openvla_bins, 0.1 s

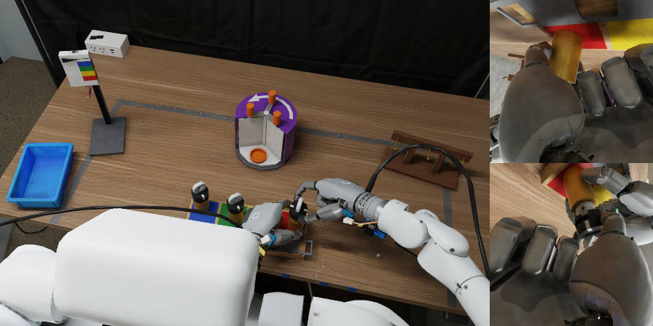R 137 115 1117, -67 48 57, 8 81 -59, 40, tips -23 -132 245, -20 -185 246, -3 -139 141, 17 -141 135, 35 -148 125. L 131 154 1173, 60 27 76, -26 -83 50, 38, tips -62 142 224, -62 192 226, -30 149 127, -9 151 124, 10 157 116. Camera 1093, 0 -58 -81

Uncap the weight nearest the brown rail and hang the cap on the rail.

128 127 126 127 129 127 0 128 128 128 128 128 128 128 128 128 128 128 128 128 128 128 128 128 128 128 128 128 0 128 128 128 128 128 128 128 128 128 128 128 128 128 128 128
